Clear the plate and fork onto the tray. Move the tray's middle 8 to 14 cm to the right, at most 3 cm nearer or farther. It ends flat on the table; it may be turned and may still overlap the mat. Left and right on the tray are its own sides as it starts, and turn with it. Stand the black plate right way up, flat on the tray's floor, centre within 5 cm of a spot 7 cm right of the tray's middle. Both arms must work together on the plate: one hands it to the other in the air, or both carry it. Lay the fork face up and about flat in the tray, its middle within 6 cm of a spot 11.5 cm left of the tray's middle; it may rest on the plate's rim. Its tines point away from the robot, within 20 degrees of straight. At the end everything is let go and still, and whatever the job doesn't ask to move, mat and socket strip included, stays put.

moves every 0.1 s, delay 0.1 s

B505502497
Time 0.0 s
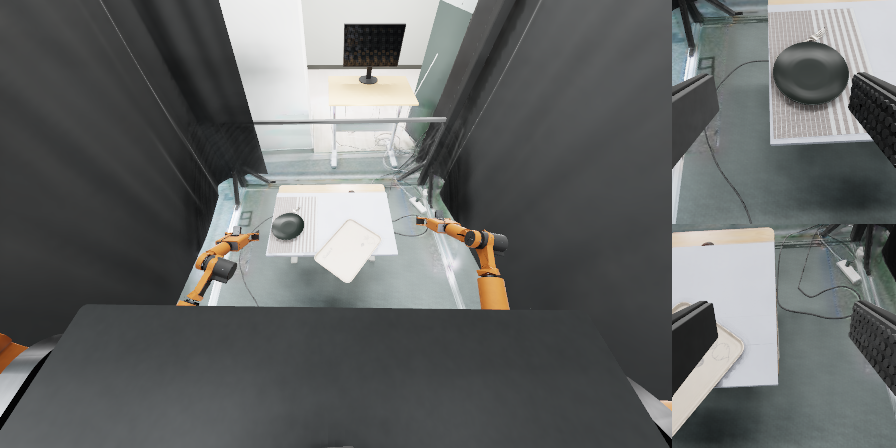C556 R598694392499569572600503499073e602648255 L402703377501567574600500498072e395650239 E500556

R502500501 L499496503 B509504496
R502499501 L500496503 B514506495
R502499500 L500497502 B517508494
R502500500 L500498502 B518509494
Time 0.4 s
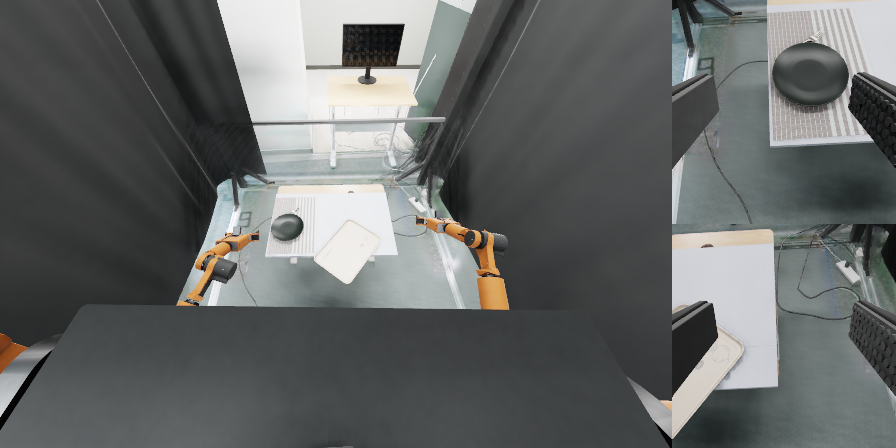C556 R598694392499569572600503499073e602648255 L402703377501568574600500498072e395650238 E500556

L500498502 B518509493
L500498501 B518509493
B518509493
B519509493
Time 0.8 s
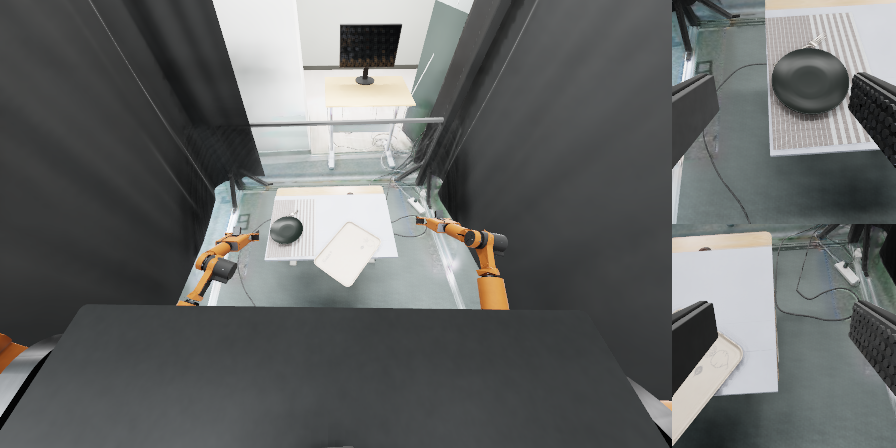C556 R598694392499569572600503499073e602648255 L402703377501568574600500498072e395650238 E500556

B519509493
B519509493
B519509493
B518509494
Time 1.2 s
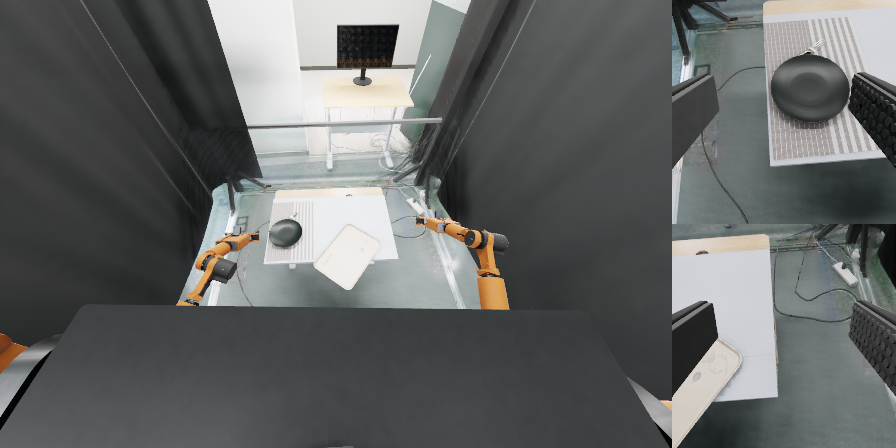C556 R598694392499569572600503499073e602648255 L402703377501568574600500498072e395650238 E500556

B518509494
B518509493
B518509493
B518509493
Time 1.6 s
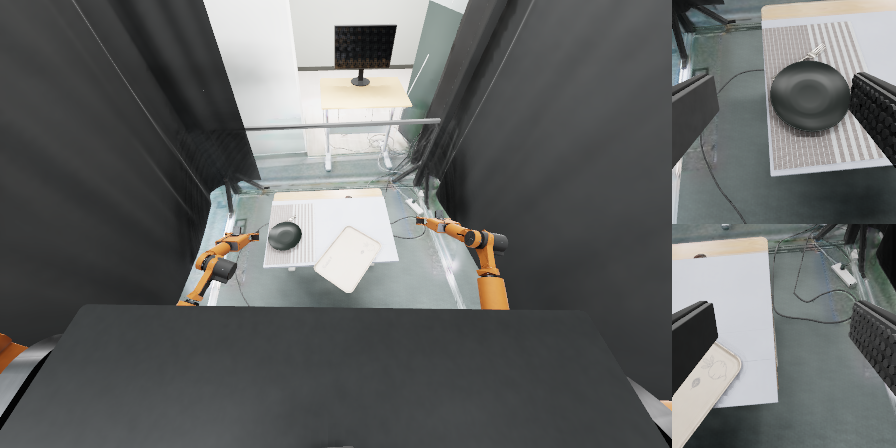C556 R598694392499569572600503499073e602648255 L402703377501568574600500498072e395650238 E500556

B518510493
B518510493
B519510493
B519509494
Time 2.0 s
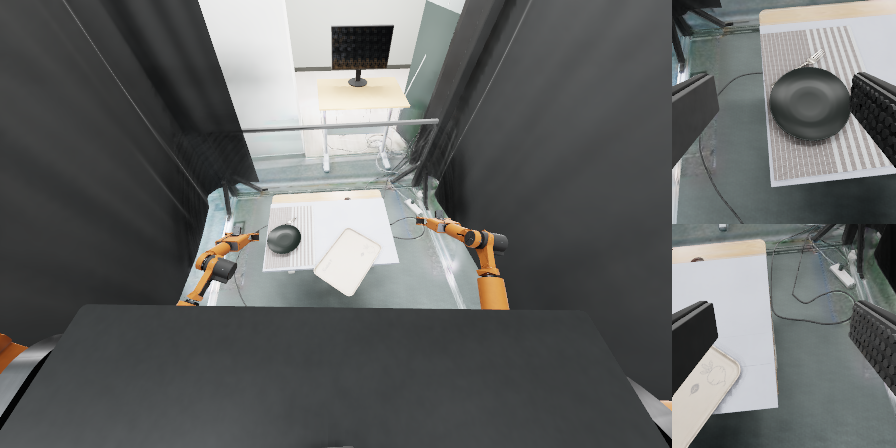C556 R598694392499569572600503499073e602648255 L402703377501568574600500498072e395650238 E500556

B519509494
B518509494
B518509493
B518509493
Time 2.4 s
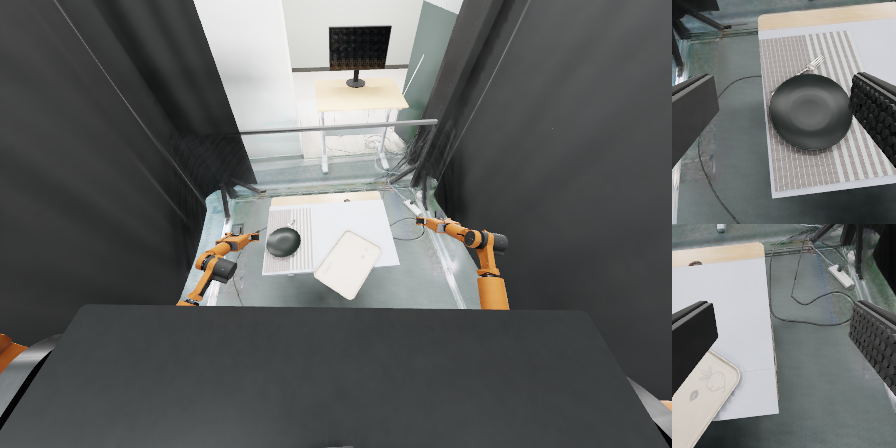C556 R598694392499569572600503499073e602648255 L402703377501568574600500498072e395650238 E500556

B518509493
B518509493
B518509493
B518509493
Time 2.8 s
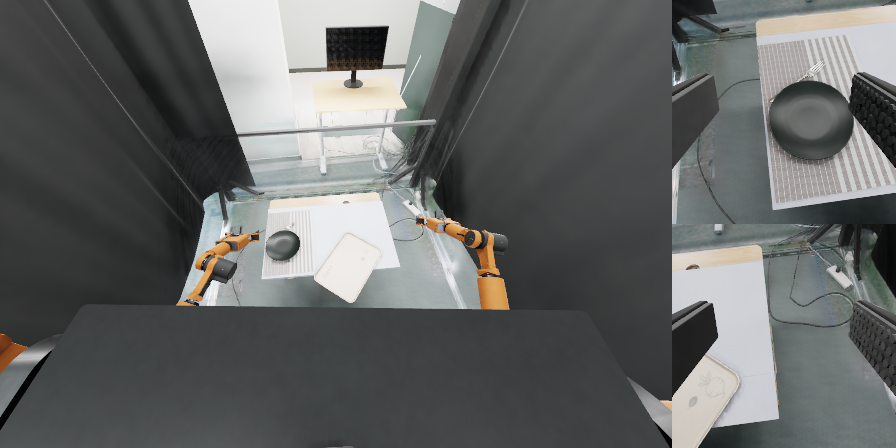C556 R598694392499569572600503499073e602648255 L402703377501568574600500498072e395650238 E500556

B519510493
B519510494
B519510494
B518509493
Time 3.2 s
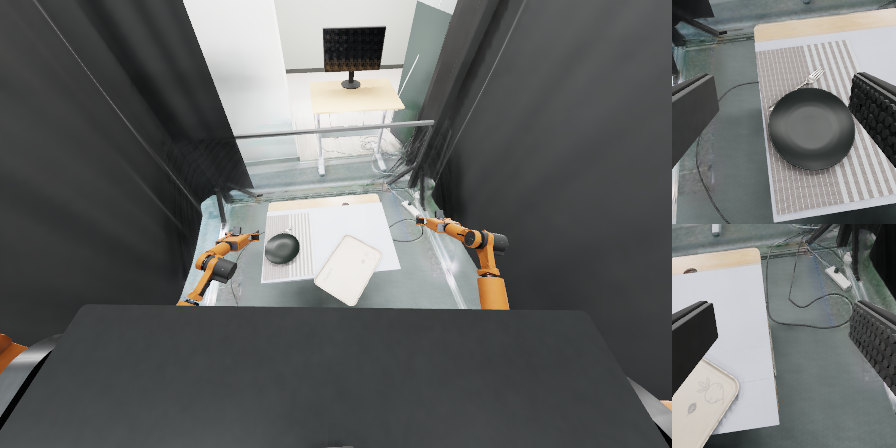C556 R598694392499569572600503499073e602648255 L402703377501568574600500498072e395650238 E500556

B518509493
B518509493
B518509493
B518509493
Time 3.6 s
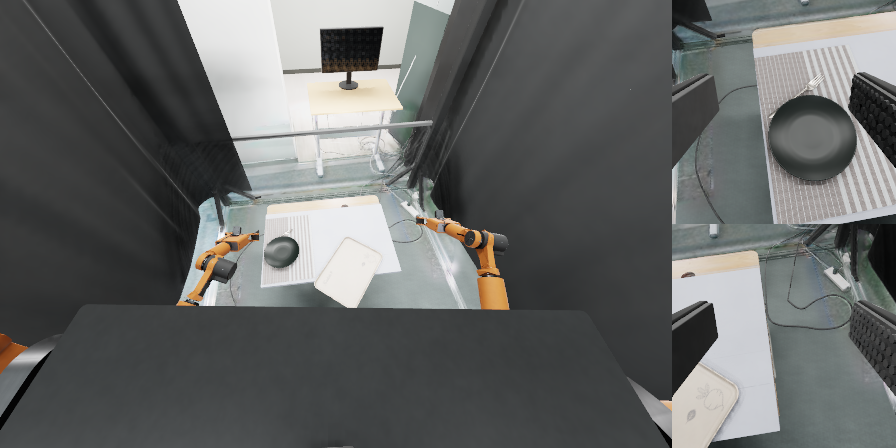C556 R598694392499569572600503499073e602648255 L402703377501568574600500498072e395650238 E500556

B518509494
B518509494
B518510493
B519510493
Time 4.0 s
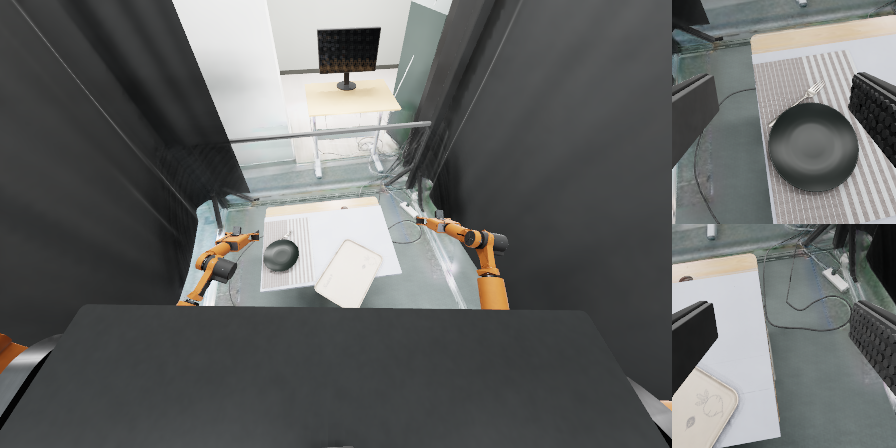C556 R598694392499569572600503499073e602648255 L402703377501568574600500498072e395650238 E500556

B519510493
B519509493
B518509493
B518509493
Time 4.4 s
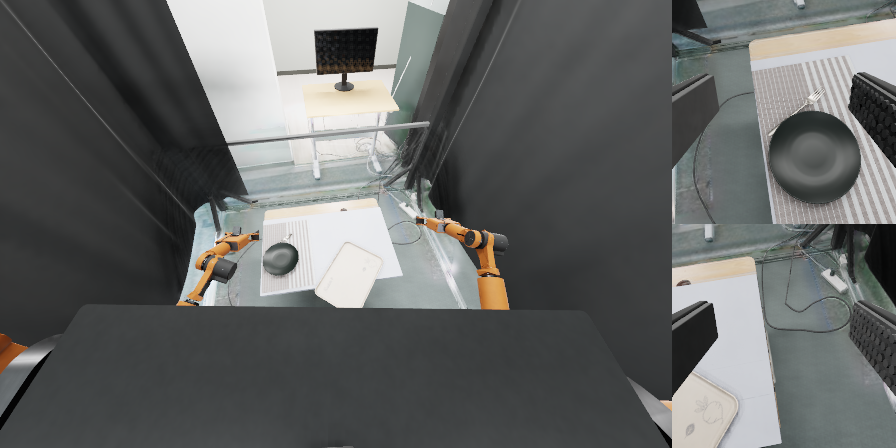C556 R598694392499569572600503499073e602648255 L402703377501568574600500498072e395650238 E500556

B518509493
B518509494
B518510494
B518510493
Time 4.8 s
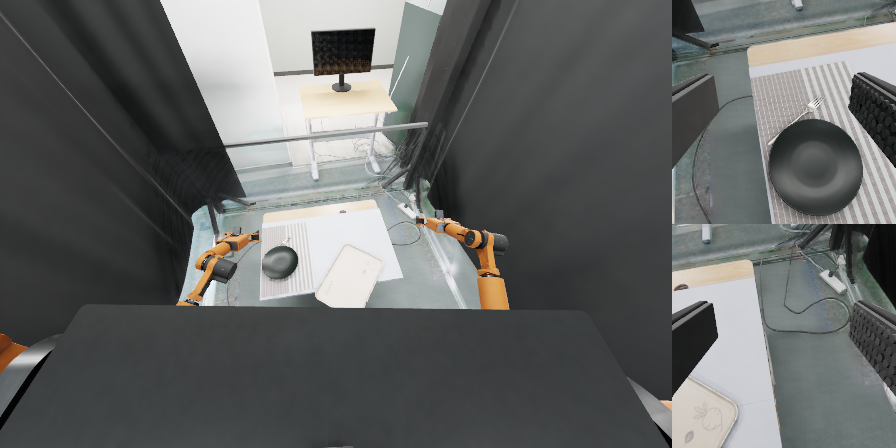C556 R598694392499569572600503499073e602648255 L402703377501568574600500498072e395650238 E500556

B518510493
B518509493
B518509493
B518509494
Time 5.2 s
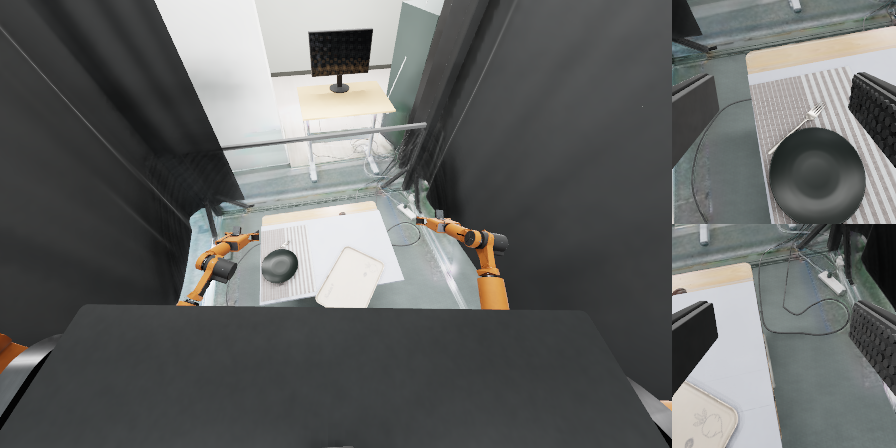C556 R598694392499569572600503499073e602648255 L402703377501568574600500498072e395650238 E500556

B518509494
B518509494
B519509493
B519509493
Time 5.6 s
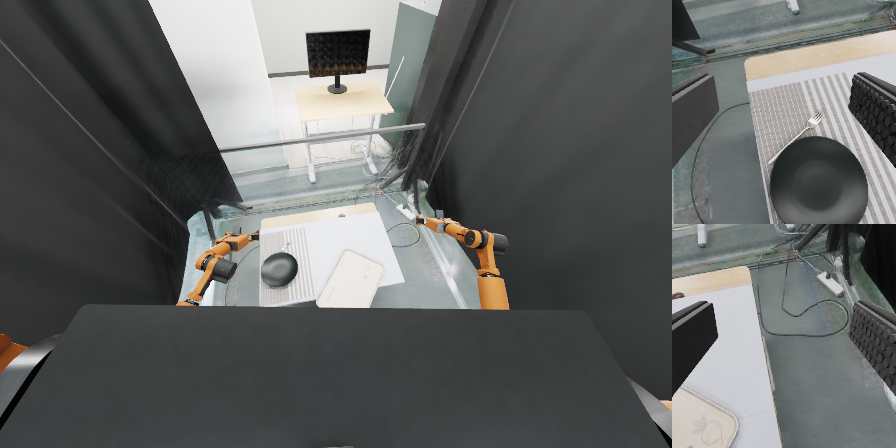C556 R598694392499569572600503499073e602648255 L402703377501568574600500498072e395650238 E500556

B518510493
B518510493
B518510493
B518509493
